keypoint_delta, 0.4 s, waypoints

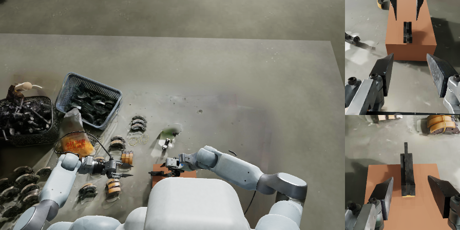R -61 1332 352, -71 71 -1, -2 -1 100, 46. L -211 1296 345, 88 48 3, 3 0 -100, 42. Camera 1442, -1 89 45, 100 1 0

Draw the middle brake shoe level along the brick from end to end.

R480527497500501494500502503 L500500499500501500500502500
